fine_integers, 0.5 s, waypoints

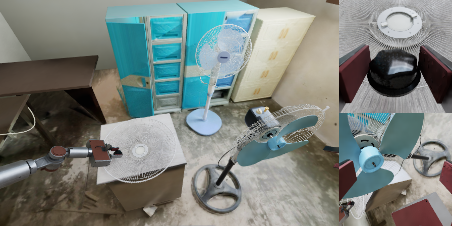R 387 -642 312, 67 30 -68, -44 -59 -68, 84. L 567 302 70, 39 -66 -64, -86 -51 0, 47. Base. Camera 62 3 886, 71 0 -70, -1 -100 0
38713,-64165,31194,-22681,9328,-7326,8400,56685,30204,7020,21861,-12445,10204,4654,0,0,0

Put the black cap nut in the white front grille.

38692,-64178,31190,-22666,9341,-7322,8400,57678,28741,5361,21871,-12488,10253,568,-2,0,3
